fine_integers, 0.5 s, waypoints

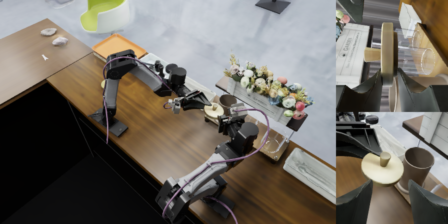R 222 -207 258, 63 78 -3, 78 -63 7, 49. L 268 -101 196, -20 -98 -5, -17 9 -98, 20. Camera -430 -443 1092, 49 40 -78, 63 -78 -1
22164,-20730,25849,-17095,-8870,-17146,4861,26768,-10118,19622,-181,-21044,19599,2047

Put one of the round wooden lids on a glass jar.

22370,-20692,24887,-17405,-8307,-16810,4864,28012,-11721,18787,-1914,-21408,21335,0
